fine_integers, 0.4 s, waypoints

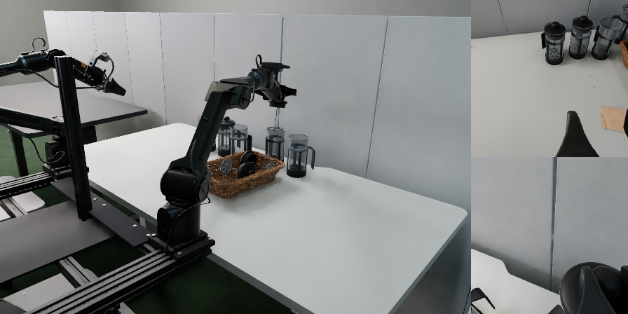R 646 -62 268, 84 35 -42, 38 -92 0, 26. L 195 279 301, 84 -14 -53, -17 -98 -1, 42. Camera -487 -923 558, 68 64 -35, 69 -72 1
64611,-6192,26785,-24391,-4905,-15534,2554,19486,27865,30131,26721,-2401,14860,4222

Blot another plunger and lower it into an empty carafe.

64025,-6601,21469,-23661,-4666,-16621,0,19504,27890,30142,26721,-2401,14865,4232
